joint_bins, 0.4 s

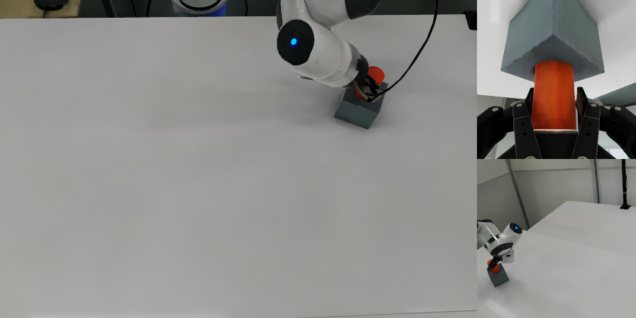R joints 13 21 13 -106 47 119 66, 507 414 109, -27 65 -71, -92 -39 0, 52. Camera 1044 74 865, -41 4 -91, 2 100 3

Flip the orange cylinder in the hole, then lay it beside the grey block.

127 127 128 126 130 130 126 167
